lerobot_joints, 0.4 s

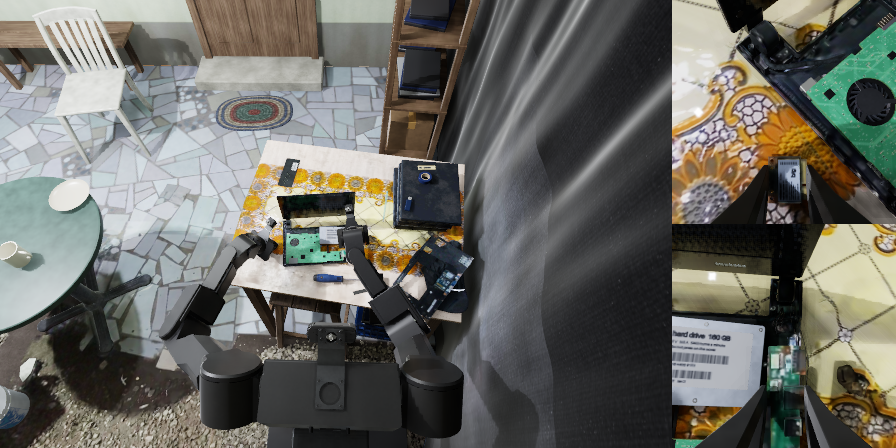R joints -35 0 36 -74 -8 -25 75, 563 -45 56, 54 -1 -84, 14 -99 10, 25. L joints 35 -36 -39 72 46 -19 -49, 540 241 13, 48 -35 -81, -59 -81 0, 25. Camera -105 -28 1265, 51 3 -86, 4 -100 -2
{"right_j1.pos": -35.5, "right_j2.pos": 0.4, "right_j3.pos": 36.2, "right_j4.pos": -74.1, "right_j5.pos": -8.1, "right_j6.pos": -25.4, "right_j7.pos": 74.9, "right_grip.pos": 25, "left_j1.pos": 34.6, "left_j2.pos": -36.0, "left_j3.pos": -39.3, "left_j4.pos": 71.7, "left_j5.pos": 45.8, "left_j6.pos": -18.8, "left_j7.pos": -49.0, "left_grip.pos": 25}

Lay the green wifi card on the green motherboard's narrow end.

{"right_j1.pos": -37.4, "right_j2.pos": 0.0, "right_j3.pos": 36.1, "right_j4.pos": -69.3, "right_j5.pos": -9.8, "right_j6.pos": -24.3, "right_j7.pos": 75.1, "right_grip.pos": 0, "left_j1.pos": 34.7, "left_j2.pos": -35.9, "left_j3.pos": -39.2, "left_j4.pos": 71.4, "left_j5.pos": 45.7, "left_j6.pos": -18.7, "left_j7.pos": -48.8, "left_grip.pos": 19}
